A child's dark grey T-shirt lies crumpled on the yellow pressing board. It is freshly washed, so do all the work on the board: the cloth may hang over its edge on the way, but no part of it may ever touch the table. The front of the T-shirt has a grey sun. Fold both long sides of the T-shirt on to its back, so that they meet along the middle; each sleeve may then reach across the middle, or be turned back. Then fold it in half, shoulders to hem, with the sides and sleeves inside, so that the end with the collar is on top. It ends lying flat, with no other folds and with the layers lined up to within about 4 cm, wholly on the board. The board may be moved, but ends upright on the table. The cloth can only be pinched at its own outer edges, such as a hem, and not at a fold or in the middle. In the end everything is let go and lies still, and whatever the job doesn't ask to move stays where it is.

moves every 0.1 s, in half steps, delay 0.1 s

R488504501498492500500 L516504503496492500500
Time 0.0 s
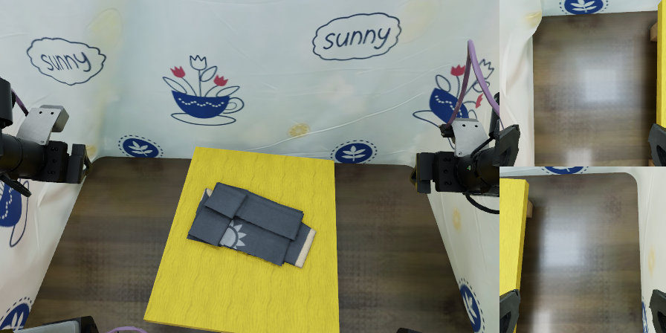C553 R589628337502588548600502492090 L412628345503585552600501492090

R474510503496486500500 L532508504494486500500
R442522507490468500490 L575520510486466499490
R412534510486450499490 L601528515478446497490
R385550514480434497484 L631538519472424493484
R368558513478424495490 L637542519468404492489
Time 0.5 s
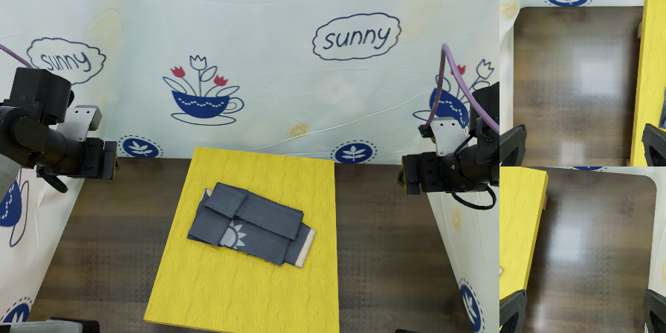C553 R580631339495589544600501508078 L428632348500589545600500499078

R362560513478418493485 L639544513471392477484
R360560513478416491489 L639544507476388465490
R362558513479416489484 L638542503480388459485
R361550515483416487489 L648540503482392457490
R367546515487418487486 L655548506480398459485
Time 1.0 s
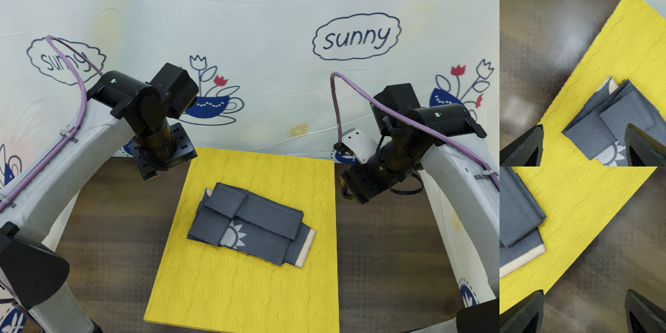C553 R552644343482596522582501558053 L462641355497596529585487551054

R372548512489420487491 L654558504476404463490
R400558509491434486491 L622568500475418473490
R424566506493446488495 L594572495473432481495
R458556504498464492500 L548562490474452493500
R478546505502478496500 L524548491478468497500
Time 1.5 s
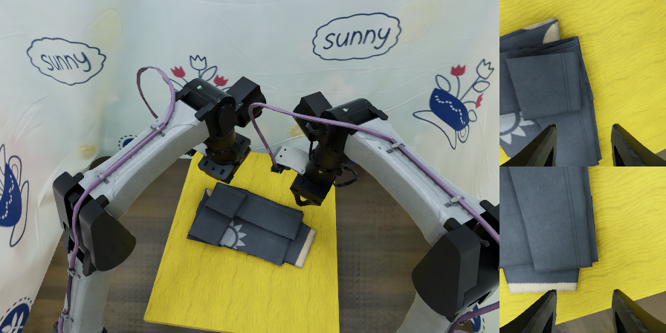C553 R529655346483598507549503587038 L490654358505598519549481585037

R492532502502488496500 L505528486484482501500
R496522502502492496500 L497514482488490503500
R494510502502494498500 L493508484490494504500
R496508498 L493508486492498506500
R498510496 L491508486492498506500
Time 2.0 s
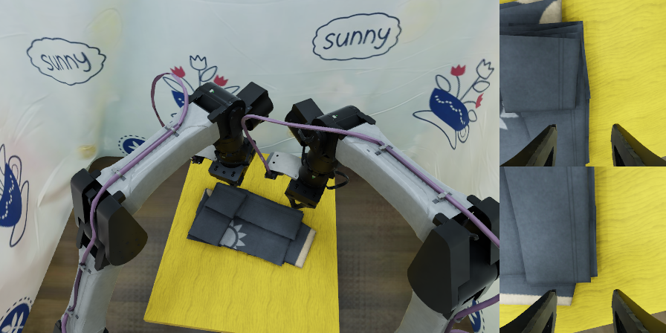C553 R528659347483598508544501590038 L493657359506599515539484590037

R500510494 L491510484492498506500
R500508494 L491510486492500506500
R500506496 L493508488494500504500
L496506490494500504500
L498502494
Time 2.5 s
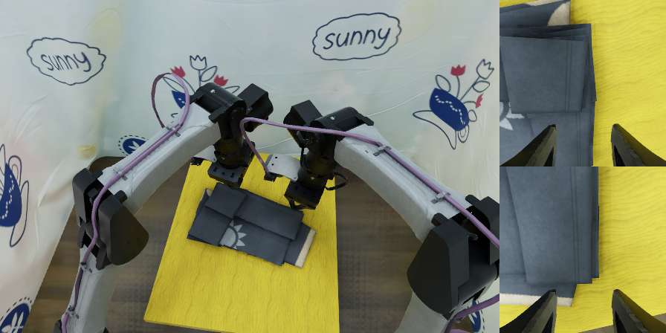C553 R527660347484598507543500590038 L492658357504599513539487591037

hold
hold
hold
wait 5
R500510500 L502510502498504500500
R500522500 L504520502496508502500
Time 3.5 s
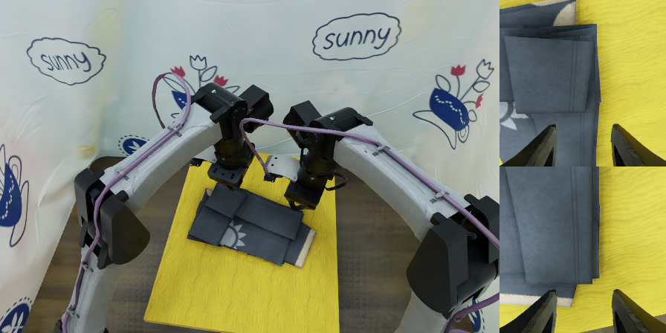C553 R527660347484599507542501591038 L492659357503599511539488591037

R498542502500498500500 L504542504490512504500
R496556506 L506562506486516509500
R495554510504496502500 L504566506484516509500
R493548514506496504500 L502560506486512507500
R491530516508498506500 L498538504492508504500
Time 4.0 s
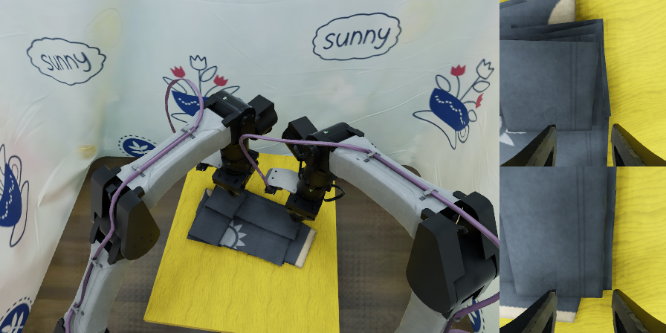C553 R528670345486599503542503591038 L493667357500600504544497590037

R491518516508498506500 L496522504496506500500
R491506514508500504489 L496514504500504500489
R493500512506500504489 L496512504500502500489
R496500506502500502494 L496506504500502500494
L496502506
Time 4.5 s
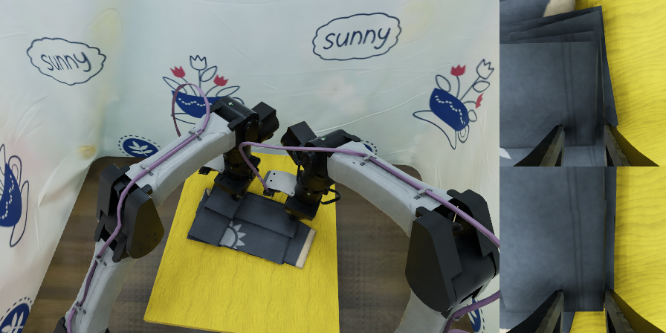C553 R528673346485599506541501591028 L493671356498600501547500589027

L494502506
L496502506
R498502502502500502473 L496502504500502500474
R498502502502500502473 L498502504500500500474
R500502500500500500489 L498502504500500500490
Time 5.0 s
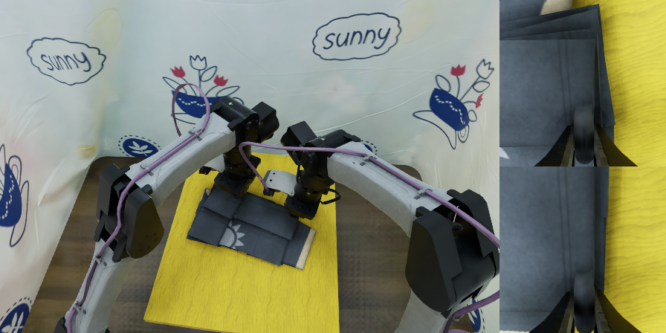C553 R527674347484599506541501591012 L493671356498600501548500588011

R500500500500500500490 L496502504500500500490
R500500498500500500490 L498502504500500500490
hold
hold
hold
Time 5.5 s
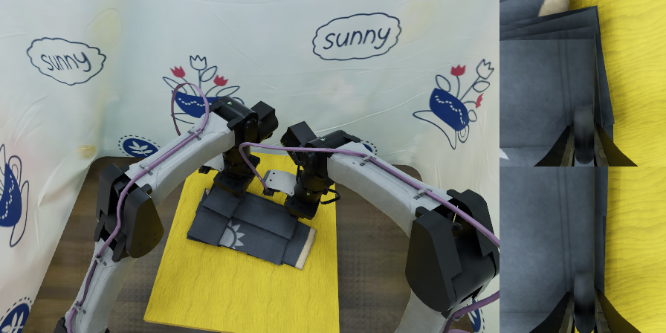C553 R527674347484599507541501591012 L493671357499600501548500588011

hold
hold
hold
hold
hold
hold
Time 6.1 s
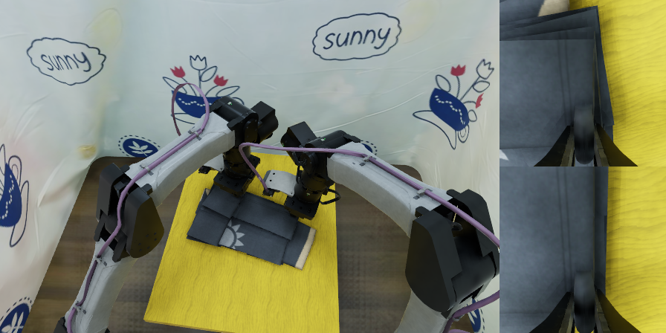C553 R527674347484599506541501591012 L493671357498600501548500588011

hold
hold
hold
hold
hold
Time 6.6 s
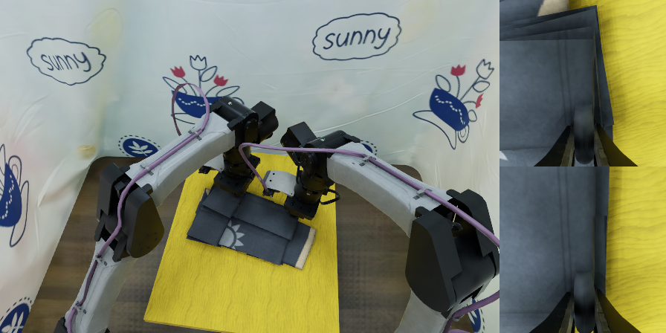C553 R527674347484599506541501591012 L493671357498600501548500588011

hold
hold
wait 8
R500490500 L498492498502500498490
R498480498500502500490 L496482498
R485456489496512502490 L488458501508510496490
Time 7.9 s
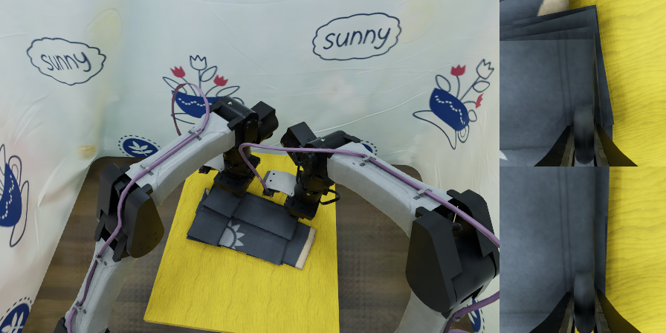C553 R527674347484599506541501591012 L493671357499600501548500588011

R471430483496520504490 L480432501514518491490
R444396471492540508490 L464398504519536487490
R428378458487554513490 L450368504525548483490
R413370442477572519490 L440354503529562477490
R404374431467582526490 L436360497527572475490
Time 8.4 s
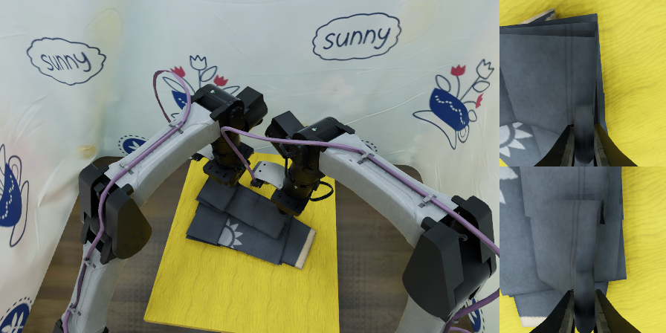C553 R518660341482598506554505584012 L489660359505599509560490579011

R398384427458588536490 L439370489530578466490
R394394427452590542490 L449378487534580458490
R395392435449582553490 L455372482537574446490
R393382445449572561490 L465358486543568434490
R398362455453558568490 L469346484544558424490
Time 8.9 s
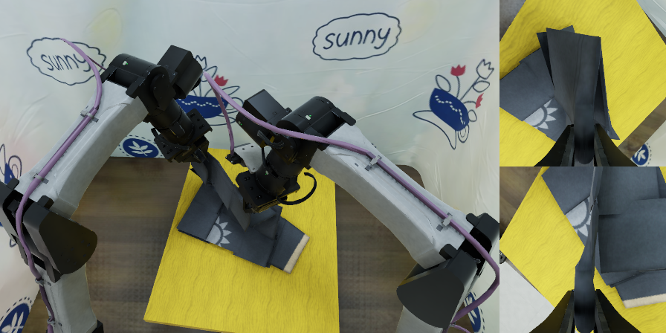C553 R499638328461592500581535548012 L474638359533593517579464549011

R400342463462546576490 L473340475544548418490
R402322469470534582490 L474332469542540416490
R406304471476526587490 L476324463542536414490
R411292474480518587490 L476316461540530416490
R417286476484512585490 L476306453538526420490
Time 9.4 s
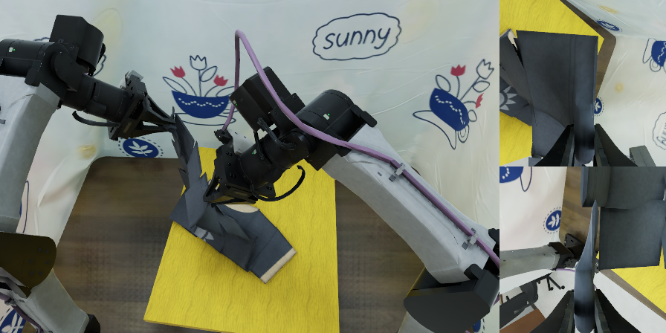C553 R483616320429570495569571514012 L462612360573564524558423527011

R423280478488506579490 L475300445536520422490
R429278478490502575490 L473304445530518424490
R437298483491500569490 L476332453521516435490
R441332489489498561490 L476346459515514445490
R456378494488498547490 L486382465510510459490
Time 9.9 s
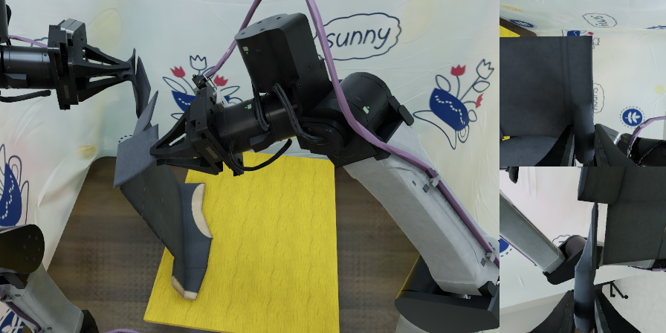C553 R470582315406535495534594504012 L453579356592524531522403508011

R466400498494498540490 L490410468507506472490
R480426499499498530490 L499442474505506484490
R488440499505498524490 L505452472512506491490
R492450500507498520490 L506458468516508495490
R494456500509498518490 L506464470516508495490
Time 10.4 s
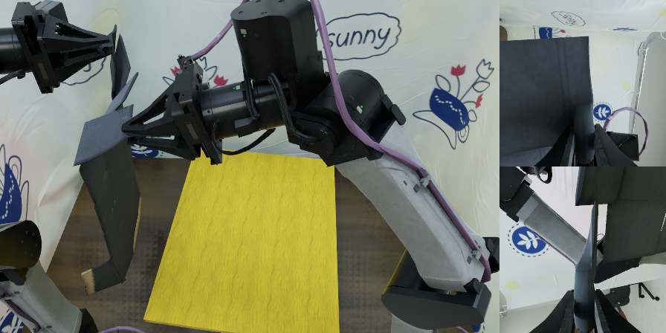C553 R465573315403522494523597496012 L451569355594512532509401511011

R494458500511498517490 L507470474514508495490
R494458500511496517490 L505480482510506496490
R496464500511496515490 L503482482510504498490
R498472500509498512490 L503480482512502499490
R500482500504500506490 L503482482510502501490
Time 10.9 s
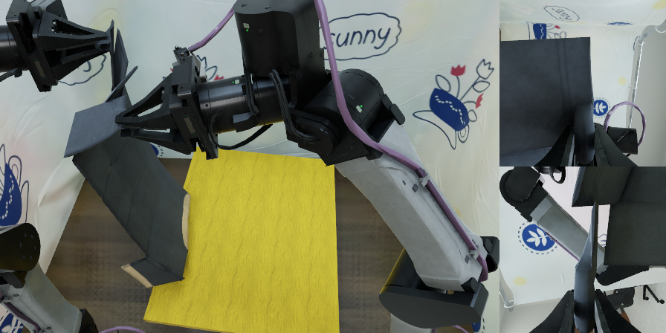C553 R465569315402517493517598498012 L451566353595509530507401507011

R500492502 L502490492
L500500500
R500508502 L499512512
R500510502 L497522520490500499490
R500508502 L497518516492498500490
